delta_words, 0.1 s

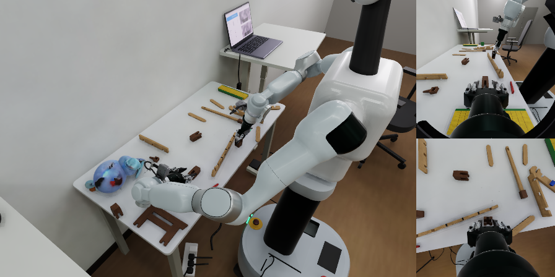R 163 930 1005, -19 97 18, 69 0 72, 41. L -87 908 772, 49 50 71, 83 0 -57, 48. Camera 962, 0 67 74, 100 0 0

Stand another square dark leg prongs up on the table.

R right 1 up 6 near 1 tipaway 0 open 1 L right 2 down 7 away 6 tipaway 0 close 1
